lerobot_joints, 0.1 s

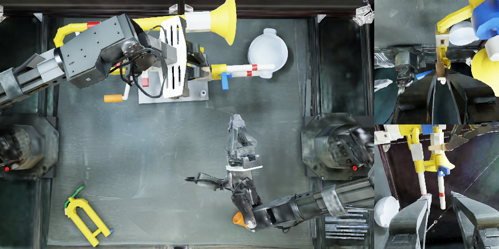R joints 26 9 29 -80 102 44, 59 -124 255, 98 21 0, 2 -7 100, 25. L joints 23 14 -20 166 -64 22, 165 -52 287, 0 -58 -81, 100 5 -3, 10. Camera 1 -5 857, 8 -2 -100, 0 -100 2
{"right_j1.pos": 26.1, "right_j2.pos": 9.1, "right_j3.pos": 28.8, "right_j4.pos": -80.3, "right_j5.pos": 101.8, "right_j6.pos": 44.2, "right_grip.pos": 41, "left_j1.pos": 23.3, "left_j2.pos": 14.0, "left_j3.pos": -19.8, "left_j4.pos": 165.8, "left_j5.pos": -64.0, "left_j6.pos": 22.4, "left_grip.pos": 16}

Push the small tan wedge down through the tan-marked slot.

{"right_j1.pos": 26.1, "right_j2.pos": 9.1, "right_j3.pos": 28.8, "right_j4.pos": -80.3, "right_j5.pos": 101.8, "right_j6.pos": 44.2, "right_grip.pos": 41, "left_j1.pos": 24.0, "left_j2.pos": 13.9, "left_j3.pos": -21.5, "left_j4.pos": 165.8, "left_j5.pos": -63.6, "left_j6.pos": 22.7, "left_grip.pos": 0}
